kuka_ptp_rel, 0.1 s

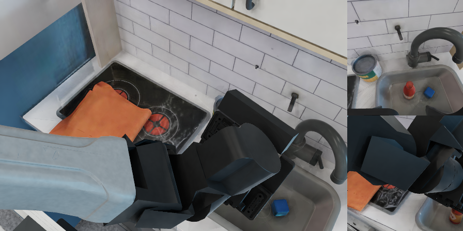R joints -41 95 56 -2 -27 -19, 361 -228 145, 81 -11 -58, -14 -99 -2, 73. Camera 113 -278 638, 46 33 -82, 58 -81 0

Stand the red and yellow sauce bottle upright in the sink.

PTP_REL {A1 0.45, A2 -0.41, A3 0.53, A4 -1.31, A5 1.21, A6 0.49}
GRIP(74.0)
